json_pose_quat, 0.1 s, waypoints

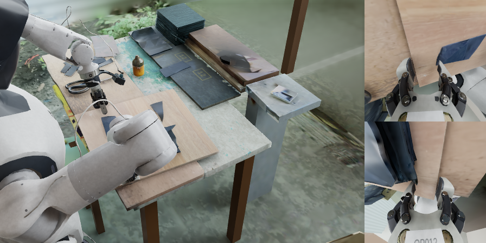R 314 21 22, 5 27 -96, -11 -96 -27, 54. L 373 380 22, 11 -31 -94, -12 -95 30, 60. Camera 25 -836 1035, 38 65 -66, 86 -50 0
{"right": {"position": [0.314, 0.021, 0.022], "rotation": [0.137, -0.989, 0.056, -0.018], "gripper": 0.054}, "left": {"position": [0.373, 0.380, 0.022], "rotation": [0.155, 0.984, -0.053, 0.062], "gripper": 0.060}}

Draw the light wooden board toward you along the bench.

{"right": {"position": [0.306, 0.035, 0.026], "rotation": [0.152, -0.987, 0.051, -0.012], "gripper": 0.050}, "left": {"position": [0.372, 0.369, 0.026], "rotation": [0.170, 0.982, -0.060, 0.063], "gripper": 0.056}}
